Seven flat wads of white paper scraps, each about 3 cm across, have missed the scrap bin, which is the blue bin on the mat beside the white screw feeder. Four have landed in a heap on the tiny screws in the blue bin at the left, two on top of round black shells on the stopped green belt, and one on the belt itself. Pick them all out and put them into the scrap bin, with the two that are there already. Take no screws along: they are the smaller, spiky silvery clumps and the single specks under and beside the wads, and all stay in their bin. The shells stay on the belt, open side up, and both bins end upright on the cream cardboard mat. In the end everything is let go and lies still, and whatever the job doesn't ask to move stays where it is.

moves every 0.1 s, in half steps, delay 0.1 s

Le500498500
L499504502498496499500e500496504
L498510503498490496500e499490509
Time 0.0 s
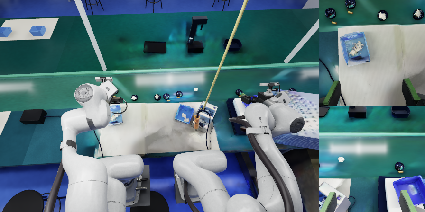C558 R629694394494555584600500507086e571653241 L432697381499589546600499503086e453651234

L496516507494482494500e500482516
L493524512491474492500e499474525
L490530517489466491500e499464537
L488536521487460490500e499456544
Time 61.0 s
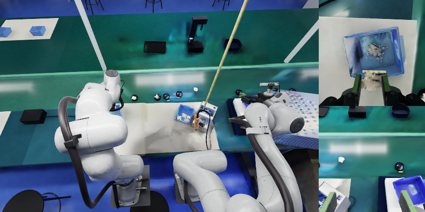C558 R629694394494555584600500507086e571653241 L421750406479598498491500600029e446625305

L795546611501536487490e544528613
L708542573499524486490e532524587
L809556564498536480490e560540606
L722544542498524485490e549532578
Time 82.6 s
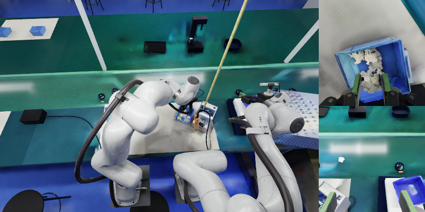C558 R629694394494555584600500507086e571653241 L547767407496600503560500580030e474640334

L524500503495500492490
L505494510496498495490
L503492507496498495490
L505492503496498495490
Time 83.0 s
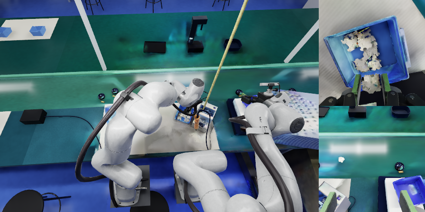C558 R629694394494555584600500507086e571653241 L552768405498600502561500579030e477642335

L504496500
L504498498
L502500497
hold
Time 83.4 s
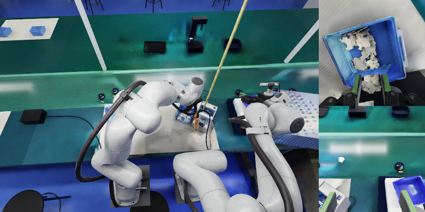C558 R629694394494555584600500507086e571653241 L553767406500600501560500580030e477642336

hold
hold
hold
hold
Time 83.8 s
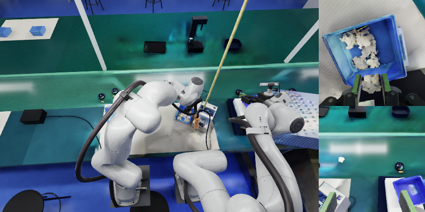C558 R629694394494555584600500507086e571653241 L553768405500600500561500579030e477643336

L498504499
L498510499
L498536499
L500560500
L501570503
L501570505
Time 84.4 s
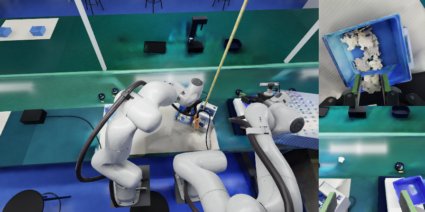C558 R629694394494555584600500507086e571653241 L553772404500600498561502579030e477644338

L501558510
L500544512507502500490
L501530514509502501490
L501524514509502501490
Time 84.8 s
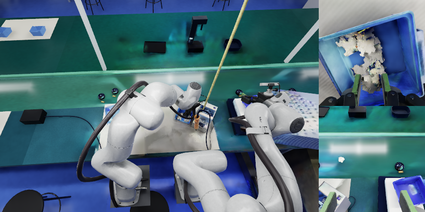C558 R629694394494555584600500507086e571653241 L553781403500600496561503579029e479648341

L501514514509502501515
L501508514509502501515
L501504514509502501515
L502502513509500501508
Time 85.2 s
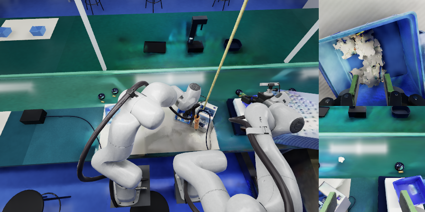C558 R629694394494555584600500507086e571653241 L553783403500600496561503579040e480649342

L500504512509500501500
L500504512509500501500
L499504509506500501500
hold
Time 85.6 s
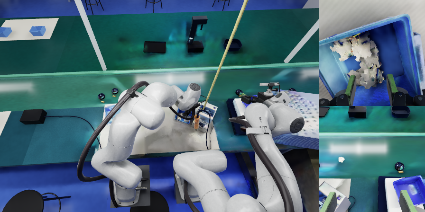C558 R629694394494555584600500507086e571653241 L553783405500600498562501578045e480649342

hold
hold
hold
L494470494
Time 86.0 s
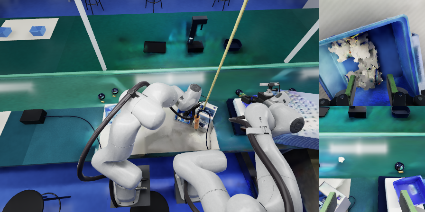C558 R629694394494555584600500507086e571653241 L553783405500600500562500579045e480649342

L490440489
L490404489500514500500
L488378486499528502500
L484400481497526501500
